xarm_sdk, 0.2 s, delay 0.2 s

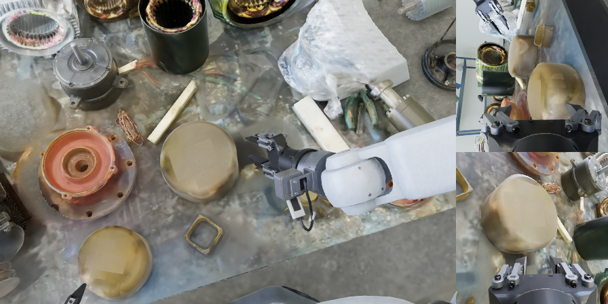R 433 -125 110, 64 29 -71, 76 -11 64, 40. L 276 276 97, 69 -63 -36, -35 14 -92, 89. Camera 132 51 1000, 33 -14 -94, -38 -92 0
right.set_servo_cartesian([432.6, -124.7, 110.1, 137.8, -17.0, 96.4])
right.set_gripper_position(380)
left.set_servo_cartesian([275.8, 275.6, 96.8, -111.4, -7.0, -129.4])
left.set_gripper_position(841)

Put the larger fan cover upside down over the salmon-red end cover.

right.set_gripper_position(390)
left.set_servo_cartesian([324.2, 233.1, 143.5, -117.8, -15.6, -122.7])
left.set_gripper_position(689)
